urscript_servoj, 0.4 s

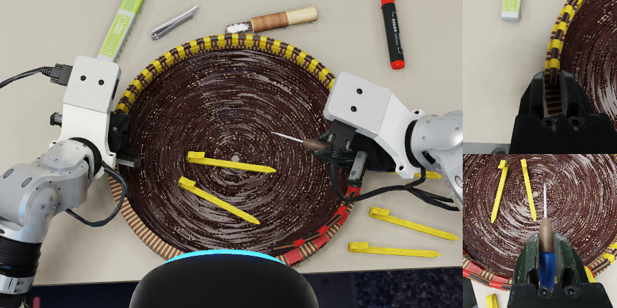R joints -40 -58 25 -9 33 41 54, 303 -99 98, 23 71 -66, 95 -32 -2, 13. L joints -31 39 -9 -9 -59 65 21, 361 151 47, 72 -17 -68, -23 -97 0, 14. Camera -2 0 864, 36 1 -93, 1 -100 -1
servoj([-0.6930, -1.0095, 0.4378, -0.1529, 0.5794, 0.7160, 0.9414]) # right
rq_move(214) # right
servoj([-0.5446, 0.6737, -0.1565, -0.1566, -1.0358, 1.1336, 0.3639]) # left
rq_move(211) # left

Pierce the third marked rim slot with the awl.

servoj([-0.8286, -0.7713, 0.5408, -0.0431, 0.5202, 0.8588, 0.7526]) # right
rq_move(255) # right
rq_move(255) # left
